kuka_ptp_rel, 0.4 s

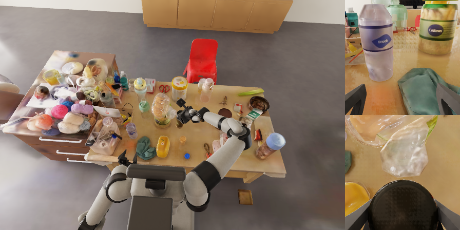R joints -84 39 -97 -86 81 15 -12, 503 -84 267, 40 50 -76, 77 -64 -2, 53. L joints 51 47 0 -114 19 -40 3, 301 234 89, 99 -17 1, -17 -99 0, 72. Camera -165 -45 1263, 56 1 -83, 5 -100 2

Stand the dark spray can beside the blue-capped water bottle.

R: PTP_REL {A1 0.55, A2 0.05, A3 1.31, A4 -3.29, A5 -0.29, A6 1.09, A7 2.42}
R: GRIP(11.6)
L: GRIP(71.7)
